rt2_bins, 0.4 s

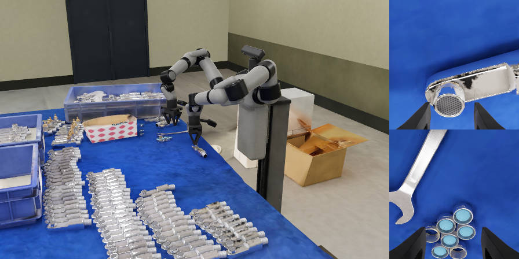R 341 -230 84, 1 0 -100, -52 85 0, 42. L 283 -31 43, 1 9 -100, 22 97 9, 32. Camera 910 1703 780, -32 -88 -34, -94 34 0

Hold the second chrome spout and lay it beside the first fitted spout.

0 128 128 128 128 128 128 137 127 142 129 117 122 76 124
